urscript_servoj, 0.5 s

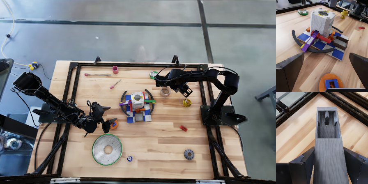R joints -21 100 63 -67 33 120, 177 -264 92, 42 -41 -81, -73 -68 -4, 42. L joints -29 77 20 14 -50 -46, -24 155 99, 43 -78 -45, -82 -55 16, 79. Camera -314 6 1024, 42 0 -91, 1 -100 1
servoj([-0.3729, 1.7510, 1.1019, -1.1721, 0.5752, 2.0875]) # right
rq_move(121) # right
servoj([-0.5111, 1.3490, 0.3523, 0.2523, -0.8769, -0.8040]) # left
rq_move(2) # left

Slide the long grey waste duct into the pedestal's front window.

servoj([-0.2280, 1.7289, 1.0821, -1.2089, 0.5964, 2.1412]) # right
rq_move(255) # right
rq_move(1) # left
